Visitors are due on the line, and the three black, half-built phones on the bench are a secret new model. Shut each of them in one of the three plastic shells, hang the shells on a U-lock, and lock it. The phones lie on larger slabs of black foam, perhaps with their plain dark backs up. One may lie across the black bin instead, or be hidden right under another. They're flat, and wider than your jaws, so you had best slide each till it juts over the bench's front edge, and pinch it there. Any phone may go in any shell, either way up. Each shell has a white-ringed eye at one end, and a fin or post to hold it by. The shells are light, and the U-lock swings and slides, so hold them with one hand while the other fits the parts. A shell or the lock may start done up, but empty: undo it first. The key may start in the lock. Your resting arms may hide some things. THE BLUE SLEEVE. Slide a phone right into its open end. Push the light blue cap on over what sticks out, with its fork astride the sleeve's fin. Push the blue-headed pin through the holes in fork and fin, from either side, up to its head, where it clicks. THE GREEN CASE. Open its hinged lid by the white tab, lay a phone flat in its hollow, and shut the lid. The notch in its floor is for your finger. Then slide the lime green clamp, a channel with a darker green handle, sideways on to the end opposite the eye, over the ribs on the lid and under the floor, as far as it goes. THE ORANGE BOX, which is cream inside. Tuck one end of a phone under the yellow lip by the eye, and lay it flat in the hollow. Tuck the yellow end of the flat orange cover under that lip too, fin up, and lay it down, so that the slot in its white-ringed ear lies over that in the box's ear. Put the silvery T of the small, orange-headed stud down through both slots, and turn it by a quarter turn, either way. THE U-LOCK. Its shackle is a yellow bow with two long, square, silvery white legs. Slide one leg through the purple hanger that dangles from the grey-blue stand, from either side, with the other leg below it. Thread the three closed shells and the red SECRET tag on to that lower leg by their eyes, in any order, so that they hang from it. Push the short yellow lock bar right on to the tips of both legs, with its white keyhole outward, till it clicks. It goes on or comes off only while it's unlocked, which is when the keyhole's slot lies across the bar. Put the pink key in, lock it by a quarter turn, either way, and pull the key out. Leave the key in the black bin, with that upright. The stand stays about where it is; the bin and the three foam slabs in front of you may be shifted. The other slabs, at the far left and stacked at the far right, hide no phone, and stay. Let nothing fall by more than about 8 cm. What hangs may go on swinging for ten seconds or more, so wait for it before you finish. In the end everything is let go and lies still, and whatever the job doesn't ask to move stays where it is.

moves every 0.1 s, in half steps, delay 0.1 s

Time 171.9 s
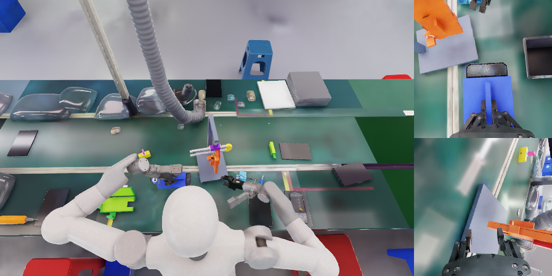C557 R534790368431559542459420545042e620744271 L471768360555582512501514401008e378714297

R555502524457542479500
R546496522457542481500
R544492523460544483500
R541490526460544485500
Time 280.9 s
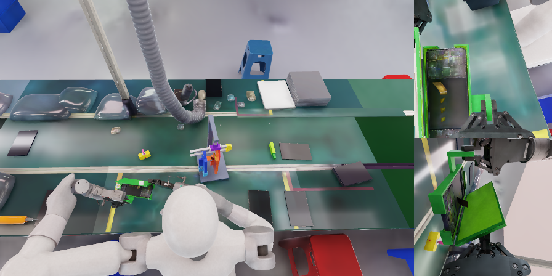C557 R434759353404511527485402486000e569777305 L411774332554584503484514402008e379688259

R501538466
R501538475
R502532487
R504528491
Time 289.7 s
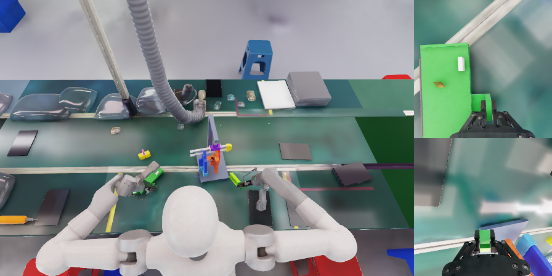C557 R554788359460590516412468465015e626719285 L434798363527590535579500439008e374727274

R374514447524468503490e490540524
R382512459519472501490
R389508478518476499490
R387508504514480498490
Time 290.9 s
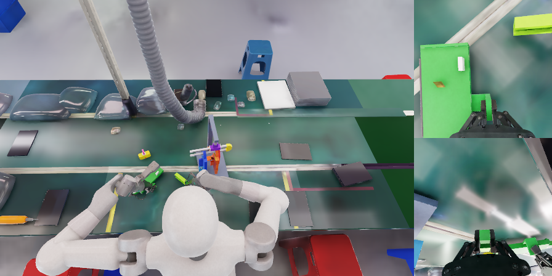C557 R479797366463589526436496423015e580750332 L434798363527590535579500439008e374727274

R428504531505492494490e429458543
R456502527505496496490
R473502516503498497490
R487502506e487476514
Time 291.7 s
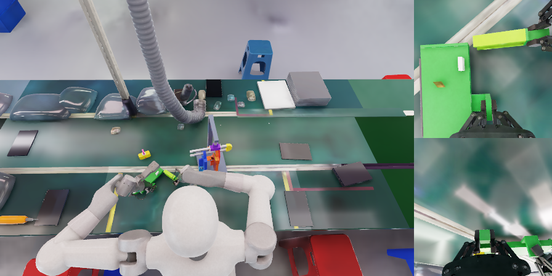C557 R465798371466590527440502420015e565742341 L434798363527590535579500439008e374727274

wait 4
R493496506
R489494512
R484494511e487468514
R486496508e488462516
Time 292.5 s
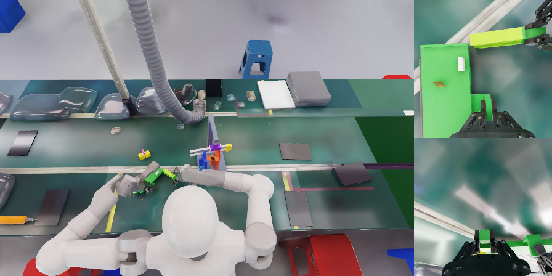C557 R464798373466590527440501420015e564741341 L434798363527590535579500439008e374727274

R491498505
R490500493
R493508492
R497514497e498482507
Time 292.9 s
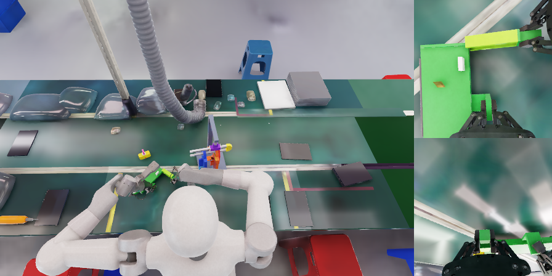C557 R462798373466590528440502420015e563737343 L434798363527590535579500439008e374727274

R496514499503498503490e504482505
R497508503506498505490
R497512503507500508490
R497514503510500512490
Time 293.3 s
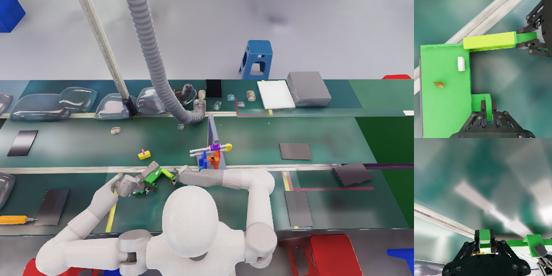C557 R461800374463588530440503420015e564735343 L434798363527590535579500439008e374727274

R498516501510498514490
R496516501508498514490
R496514501508500512490
R496512501507500510490
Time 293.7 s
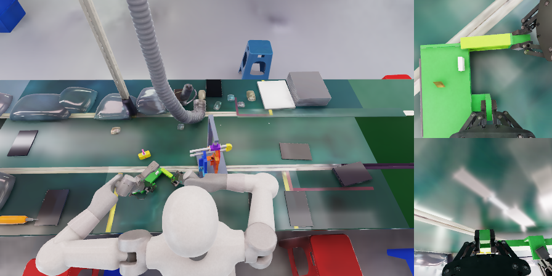C557 R460802375454581537441503420015e569739341 L434798363527590536579500439008e374727274

R498508499
R501504498
hold
hold
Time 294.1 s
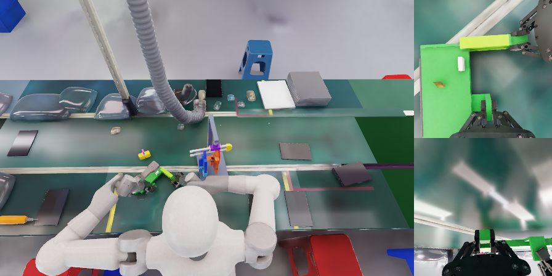C557 R460804375452579539441503420015e570740340 L434798363527590535579500439008e374727274

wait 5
R496502501
R493502504 L500502500
R488504508 L500506500
R484508511 L501508502
R481508514 L501510502
R481508514 L501512502
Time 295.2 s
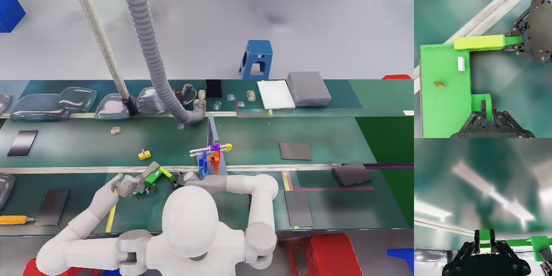C557 R458805377452579538441503420015e568741340 L435799362527590535579500439008e374727274

R481508512 L499510502
R482508511 L499510502
R486504508 L499508502
R490504507 L500506500
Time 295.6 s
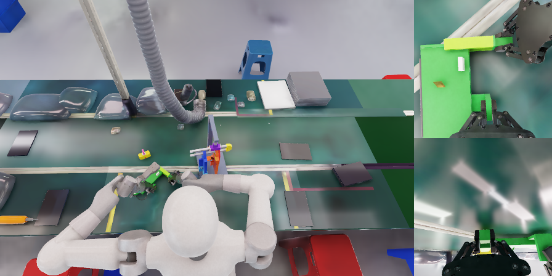C557 R455807379452579538441503420015e565741341 L435801363527590535579500439008e374728274

R494502502
R498502499
hold
hold
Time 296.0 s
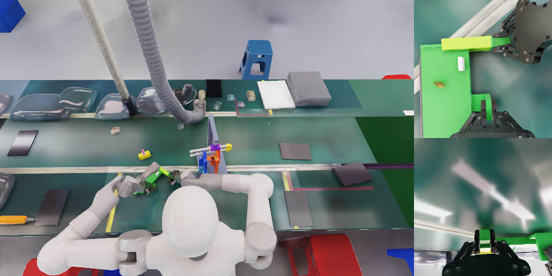C557 R454807380451578539440503420015e563741341 L434801363527589536579501439008e374728274

L499502498498500499521
L499502498498500501521
L498500501500500500516
hold
hold
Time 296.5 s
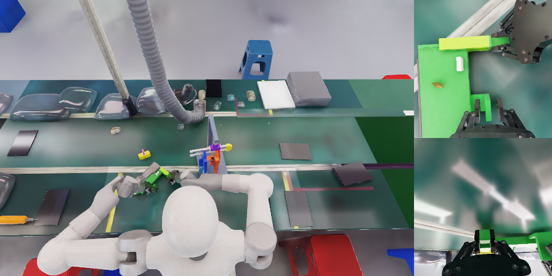C557 R453807380451578539441503420015e563741341 L435802363527590535579500439027e374728274

hold
hold
L495488497
L491476492
L491464490
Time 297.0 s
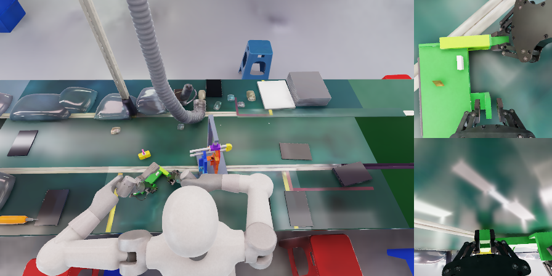C557 R453807380451578539441503420015e563741341 L434801362527590535579499439027e374727274

L488460489
L493472504506500498500
L497484520509500495500
L503498545516500489500
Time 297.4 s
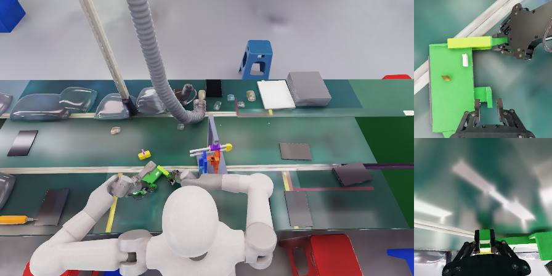C557 R453807380451578539440503420015e563741341 L432794362529588537579500439027e373722271

L502506566521498486500
L507512560518498484500
L508510556516500485500
L505508538512500490500
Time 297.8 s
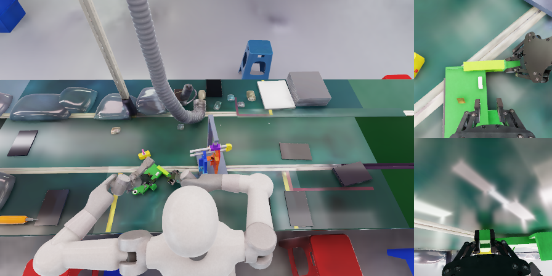C557 R453807380451578539441503420015e563741341 L433794375536579550579501439027e374725273

L503508524507498494500
L501506510
hold
hold
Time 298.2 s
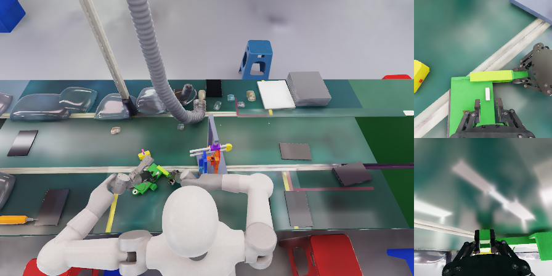C557 R453807380451578539441503420015e563741341 L434795379539575553580501440027e374728274

hold
L506512507501502496500
L510520514502502493500
L513526515
L515528516
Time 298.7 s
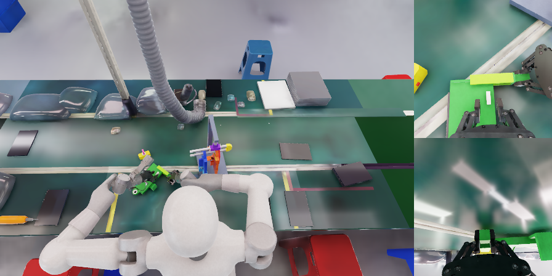C557 R453807380451578539441503420015e563741341 L435798381541573554579500439027e375731275

L515524516
L513516515
L507508508499500498473
L502502501499500498473
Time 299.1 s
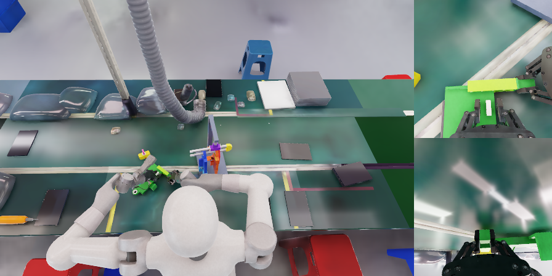C557 R453807380451578539441503420015e563741341 L437802384542573554579499439021e377736278

L500500500500500500484
L500498500500500500494
L500498500500500500494
L500500500500500500494
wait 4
R497500505
R492500509499498498490
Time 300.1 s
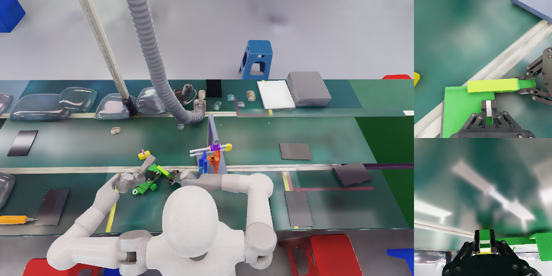C557 R453807380452578539441503420015e563741341 L437802384542573553579499439007e377736279

R487498514
R484496517500496500490
R485496519500496500490
R483494520499496498490 L504500499
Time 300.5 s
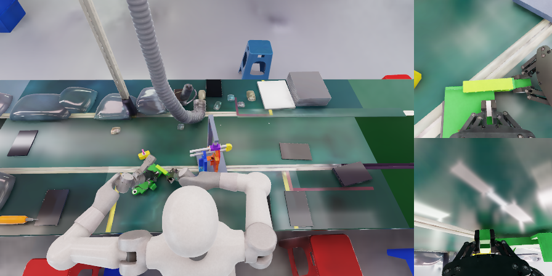C557 R451807382452580536443503418015e560740342 L436802384541573554580499440007e377736278

R481494522 L510498497
R481494522502498501490 L511498495
R481494522 L511500495
R479496523502498501490 L515500494
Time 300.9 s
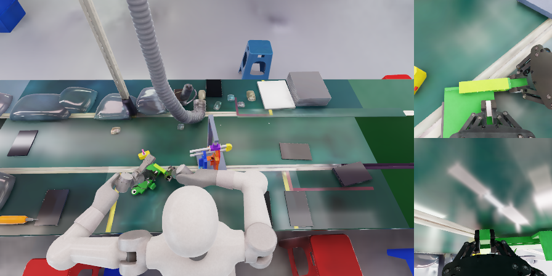C557 R448807385452581534445503416015e556738343 L435802385540574555580500440007e377736278

R479496523 L515500494
R481496522502502501490 L513500494
R483496520 L509500495
R484496517 L506500498
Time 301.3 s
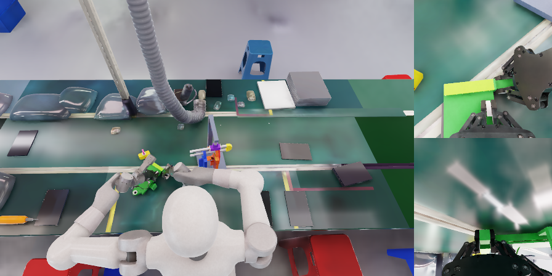C557 R444807387451580534446503416015e552737343 L436802385541573554580500440008e377736279

R491496513 L507500496
R497496511 L511500495
R496496509 L513500494
R496496509 L513500494
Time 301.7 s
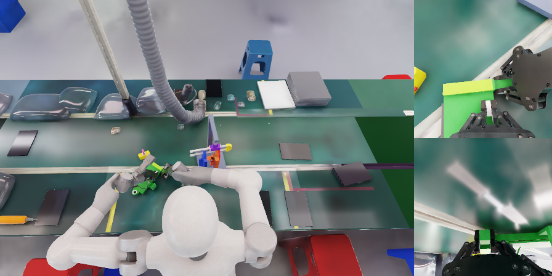C557 R443807388451581534446503416015e550737343 L435802385540573555580500440008e377736279

R498496509 L513500494
R498496509 L513500494
R498496509 L513500494
R498496509 L513500494
R498496509 L513500494
R498496509 L513500494
R498496509 L513500494
R498496509 L513500494
R498496509 L513500494
R503496503502506501490 L513500494
R510496497502508501490 L513500494
R512496492501508502490 L513500494
R512496490501506504490 L507500496
R505496494
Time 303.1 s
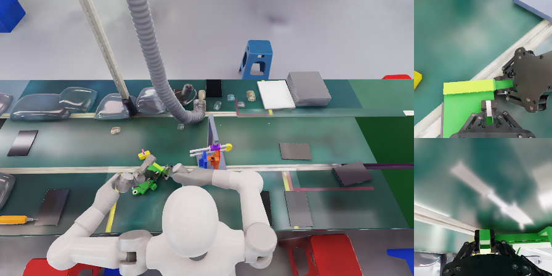C557 R445807387453580537442504418015e552738343 L437802384542573554579499439007e377736279

R500496500
R499494502 L495500504
R499494502 L497500503
R497494503 L495500504
R496494501 L494500502
R496496501 L496500501
R499496502 L496500501
R498496501 L496500501
R498496501
R498496501
hold
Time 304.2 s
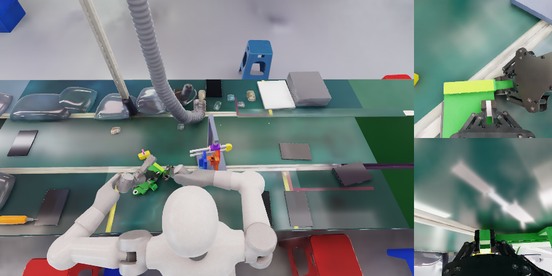C557 R446807386453580537442503419015e553739343 L438802384543573553579498439007e377736279

hold
R498498501500500500514
R498498501500500500514
R501500502500500500511
R502502501
R502502501
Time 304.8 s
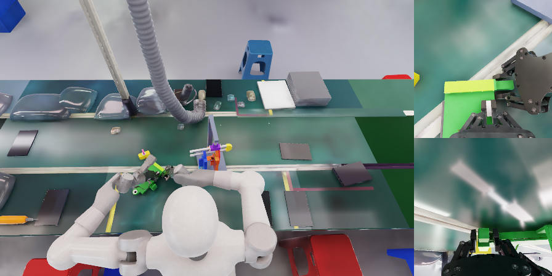C557 R445806386452579537442503419027e553739343 L437802384542573553579499439007e377736279

R503502503
R503502503
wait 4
R507490494
R514480490
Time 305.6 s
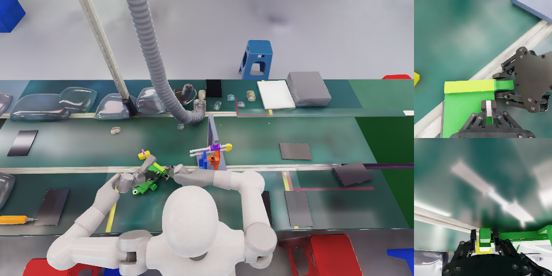C557 R446806386452580537442503419027e554739343 L437802384542573553579499439007e377736279

R525460485
R531448478
R541444469493502506509
R549446461488502510509
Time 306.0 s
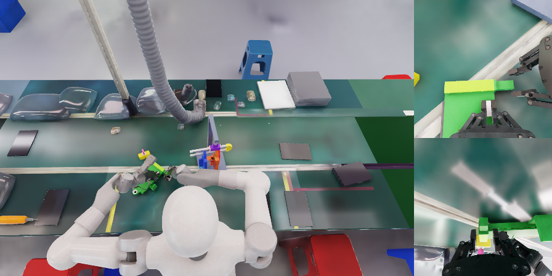C557 R451798381452580536441501419029e561737343 L437802384542573553579499439007e377736279

R570438453483502513532 L500486500
R580430439476502517528 L500474500
R588426439474504518525 L503454503
R590428436474504518511 L506438505
